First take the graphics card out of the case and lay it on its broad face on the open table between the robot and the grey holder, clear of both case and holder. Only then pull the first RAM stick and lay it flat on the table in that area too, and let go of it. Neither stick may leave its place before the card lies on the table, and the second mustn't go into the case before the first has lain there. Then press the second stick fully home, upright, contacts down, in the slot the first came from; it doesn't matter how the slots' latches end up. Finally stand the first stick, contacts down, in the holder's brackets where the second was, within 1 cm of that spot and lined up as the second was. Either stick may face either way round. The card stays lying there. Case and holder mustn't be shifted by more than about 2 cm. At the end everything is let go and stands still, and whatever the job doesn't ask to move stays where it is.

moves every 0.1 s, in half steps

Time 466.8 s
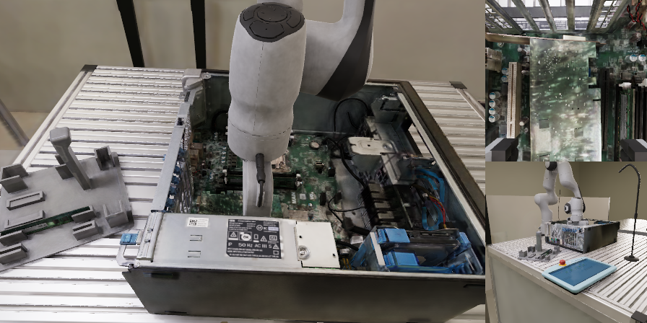C547 R510605327500600495500505600077e525464397

R497516494506498500500
R500508497
hold
hold
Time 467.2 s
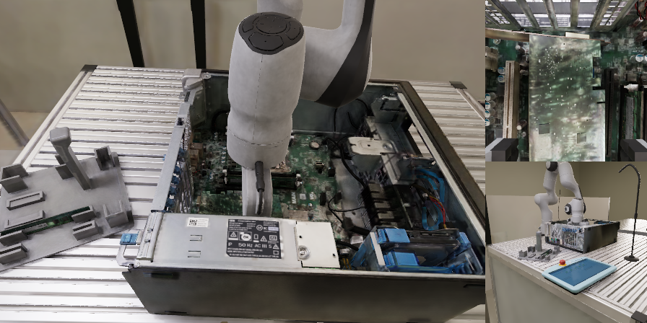C547 R510606326500600497500503600077e525466395

hold
R499506499
R499512499
R500514497
R500514497
R500512497
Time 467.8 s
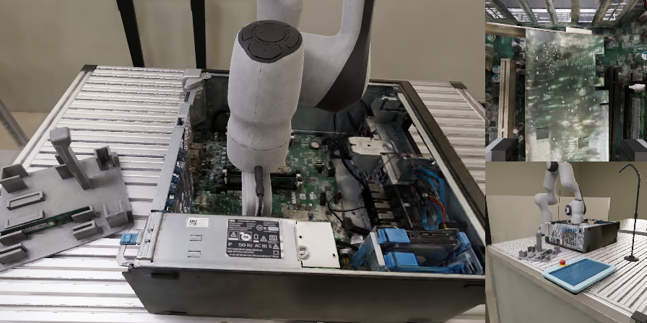C547 R510608326500600497500503600077e525467393

R500510497
R500512497
R501512499
R499516499
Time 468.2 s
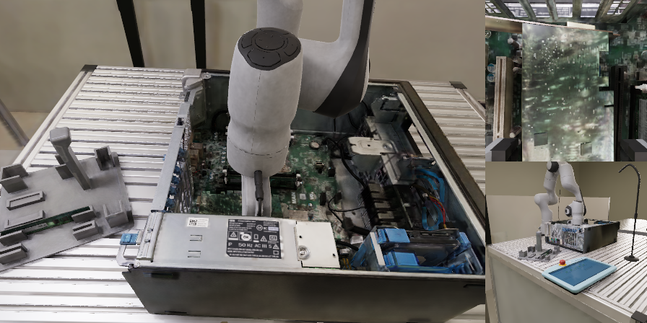C547 R510610326500600497500503600077e524468391

R499516499
R499516501
R500516503
R500500500
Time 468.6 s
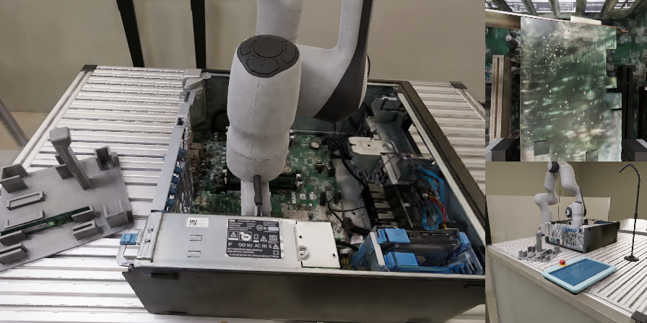C547 R509612325500600496500504600077e524469390

R500500500
hold
hold
hold
R500502500
R500504500
R500504500
R500504500
R500504500
R500504500
R500504500
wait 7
R500504500500500500492
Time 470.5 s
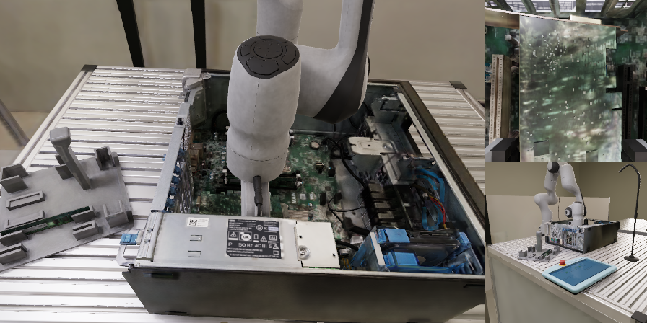C547 R510612325500600497500503600074e524469390

R500504500500500500492
R500498500
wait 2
R500496503
R500496506
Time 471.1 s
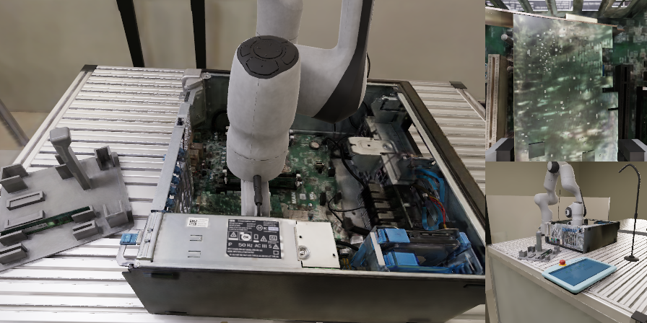C547 R509612326500600497500503600072e524469390

R500498506
R500500506
R500500506
R500500506
R500500506
R500500506
R500500506
R500500506
R500500506
R500500506
R500500506
R500500506
R500500506
R500502506
R500502503
R500502503
R500502503
R500502503
R500502503
R500502503
R500502503
R500502503
R500502503
R500502503
R500502503
R500502503
R500502503
R500502503
R500502503503500500495
R500502503503500500495
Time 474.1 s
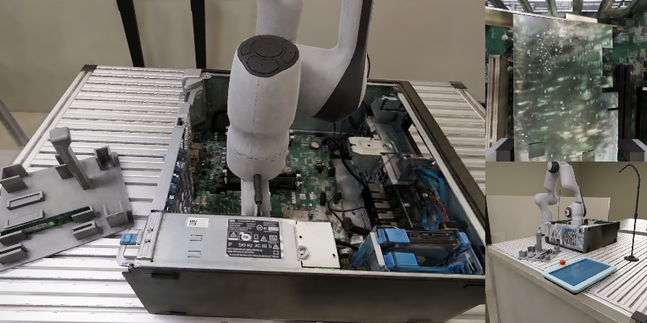C547 R509612326500600497500503600071e524469390

R500502503503500500495
R500502503500500500506
hold
R500498503
R500492503
R501486504
R501482504
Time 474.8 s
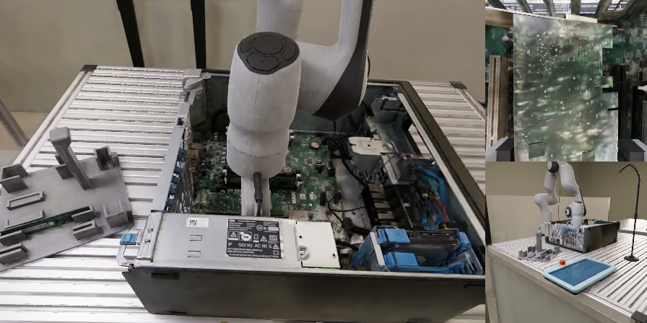C547 R510611326500600497500503600071e524468391

R501480501
R500482500
R499482499
R499482496
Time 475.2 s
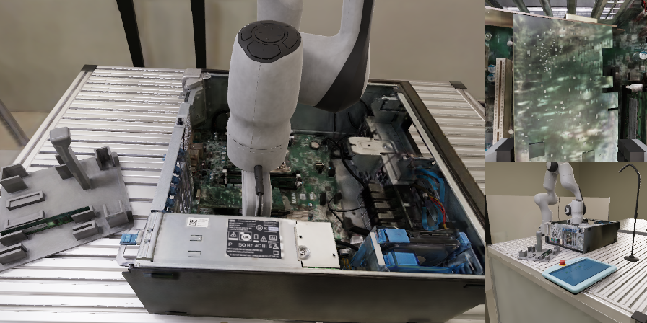C547 R510608327500600497500503600071e525467393

R500486494
R501492496
R500496497
R500498497
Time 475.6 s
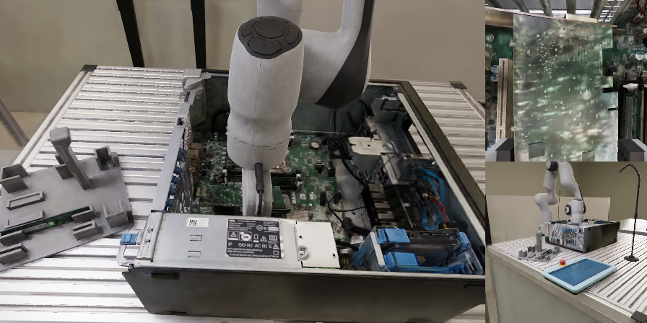C547 R510607327500600497500503600071e525466394

R500496494
R500496494
R499496496
hold
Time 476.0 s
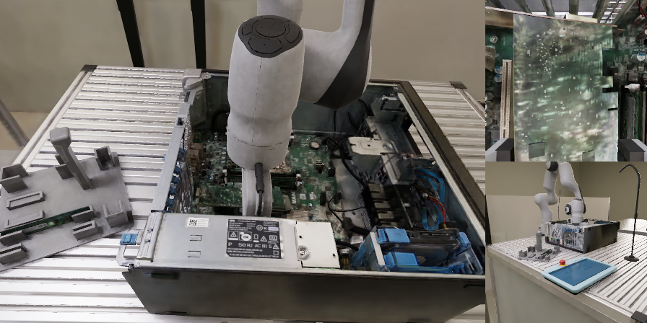C547 R510607326500600497500503600071e525466395

hold
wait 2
R510478504
R520456508
R523426511
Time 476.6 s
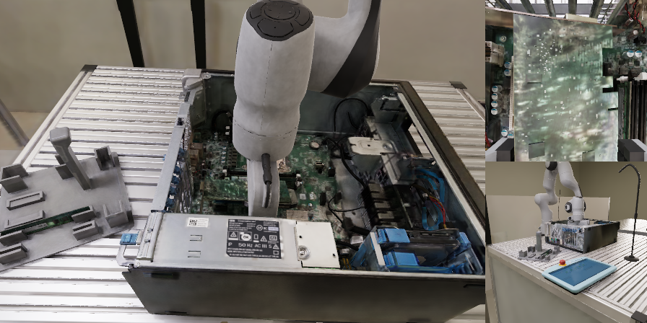C547 R512601327500600497500503600071e526462400

R516416512
R503404511
R502398510
R502396510
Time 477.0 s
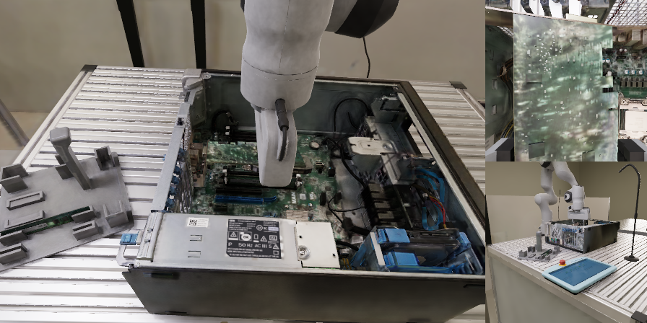C547 R514580328500600497500503600071e526454418

R502398510
R481414531
R461426549
R447464560503500500500
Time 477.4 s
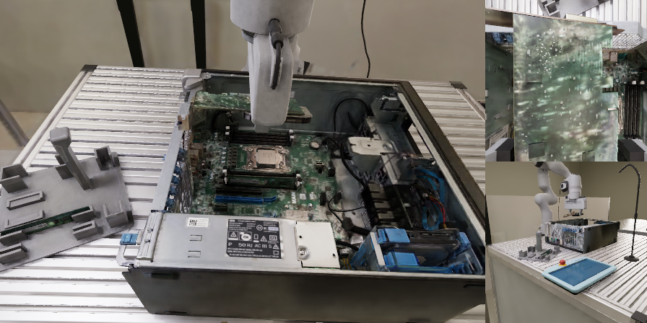C547 R508562336500600497500503600071e524451437

R453490557
R457506550
R454502550
R453498555
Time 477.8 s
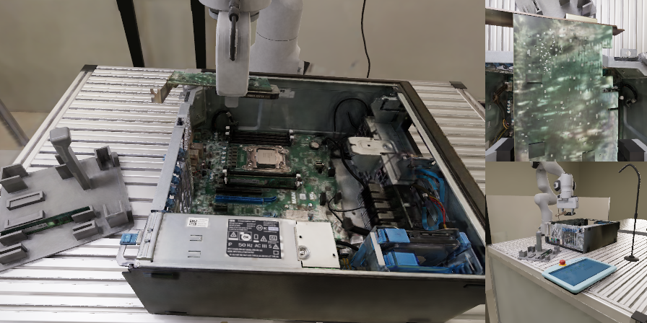C547 R499562347500600498500502600071e523451447

R453502555503500500500
R454502553
R454500550
R454500553
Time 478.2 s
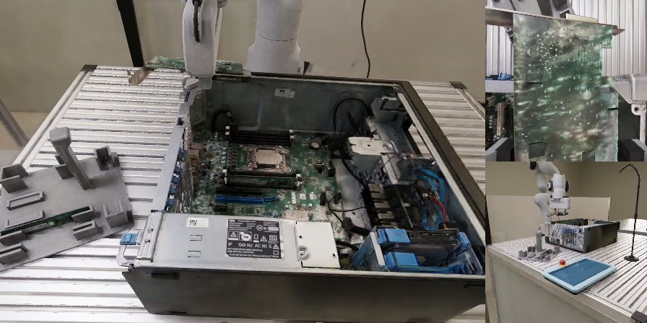C547 R489562358500600500501500600071e523452455

R453502555
R453502552
R453500552
R454500553503498500500
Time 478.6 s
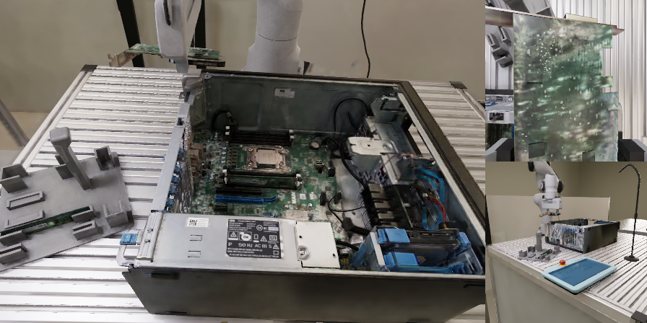C547 R479563369500600500501500600071e525453462

R454500553
R454502553
R454502553
R453500555
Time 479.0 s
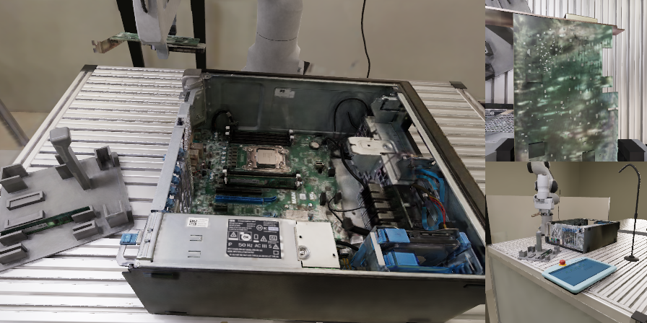C547 R469563381500600501500499600071e527454466

R453500552500500500500
R454500550
R453502552
R453500552501500501500
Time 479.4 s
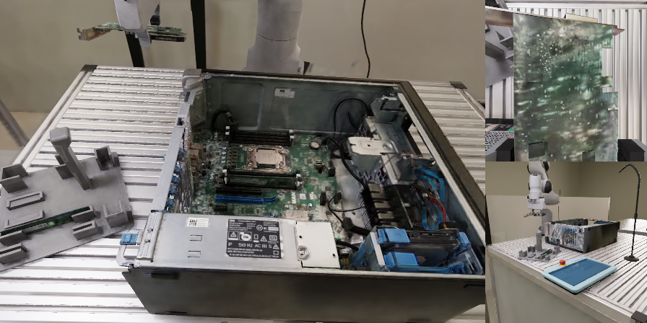C547 R459564392500600502501498600071e529455468

R453510552
R456520549
R454528548501500499500
R461542537503498500500
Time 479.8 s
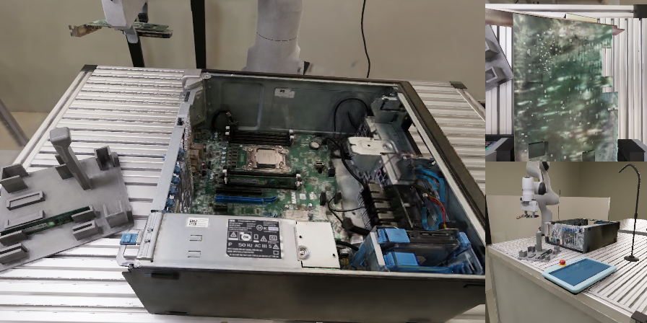C547 R451568402501600503501497600071e527454465

R467552529
R474562525503500503500
R478564520
R485566513503498500500
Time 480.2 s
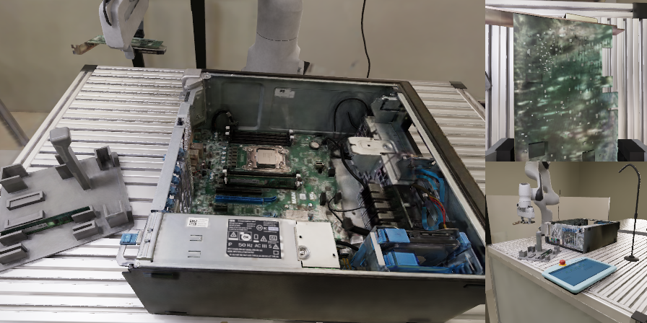C547 R446580408500600506501494600071e519452453

R487570507
R487572507503500500500
R485570507
R487570507
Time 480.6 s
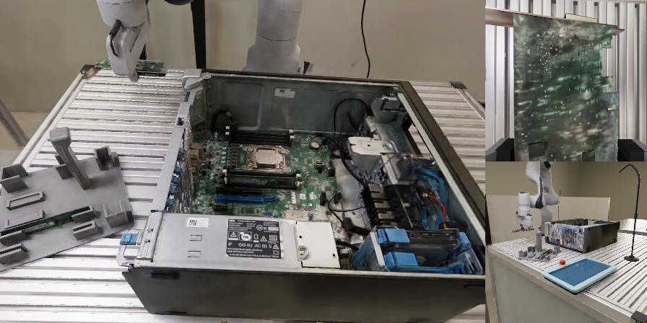C547 R444595410500600508501492600071e508454433

R486570509501500501500
R487568507
R487558507503498500500
R489540506
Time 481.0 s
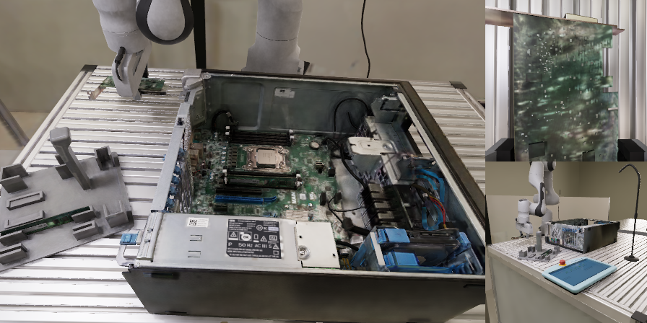C547 R442608412501599510501490599071e499461415

R493532504
R496530501
R497530503
R494524503
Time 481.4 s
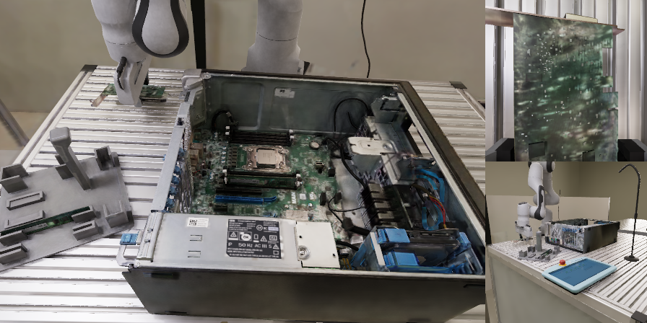C547 R442613412501600510501490600071e494465412

R496518501
R497516500
R499516499
R500518500
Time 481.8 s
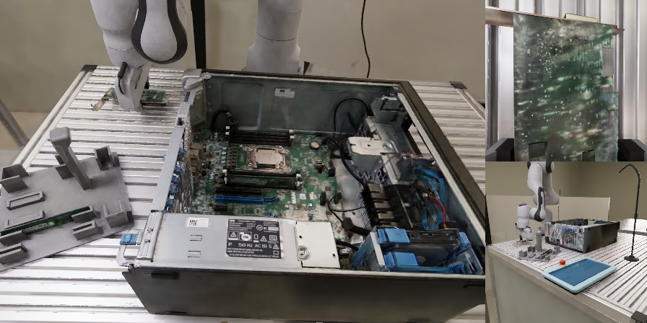C547 R441616412501600510500490600071e491467411

R497518503
R497512503
R497504500e498506490
Re503502491
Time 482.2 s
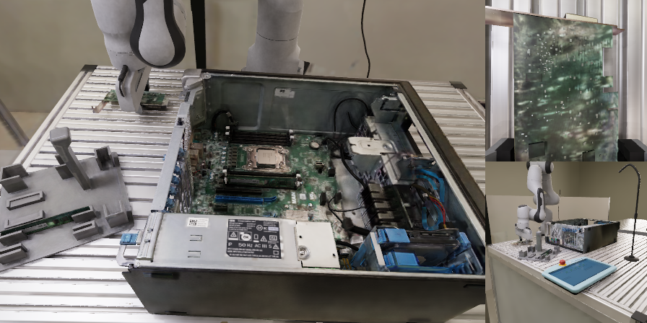C547 R441618412500600509501490600071e489468410

hold
hold
R499504504
hold
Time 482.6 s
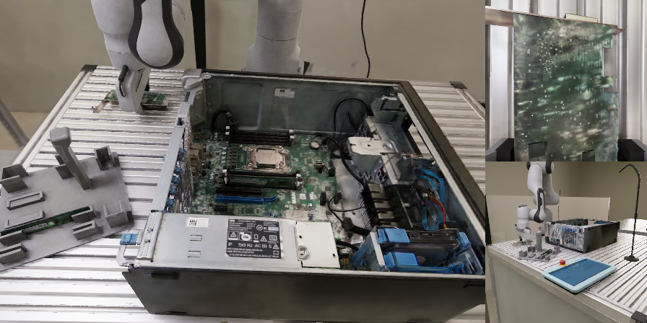C547 R441618413501600510501490600071e489468409

hold
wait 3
R500500500501500501514
R500500500501500501507
R501500499501502501506
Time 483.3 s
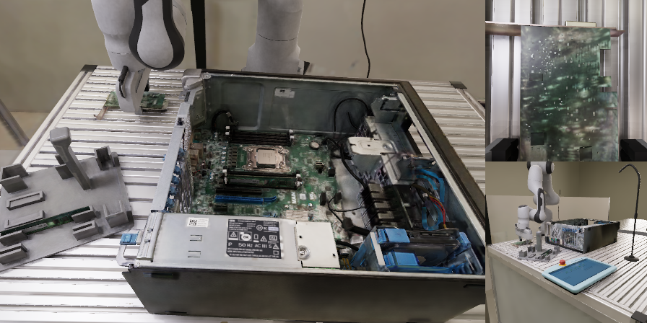C547 R441618412500599510501490599077e489469409

hold
hold
hold
hold
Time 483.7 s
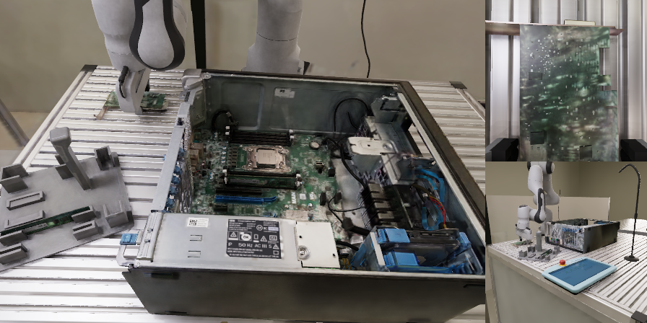C547 R441618412500599510501490599077e490468409

hold
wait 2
R501476499
R500454497
R510418487497500497500
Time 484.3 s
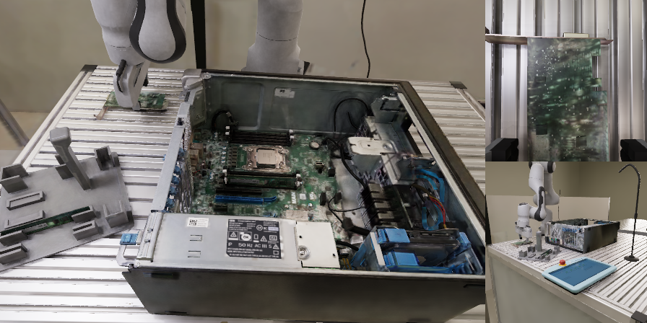C547 R441612412499599510501490599077e495464412

R517402486494500497500
R522392485491500497500
R524392490493500499500
R522390491493500499500e555474739
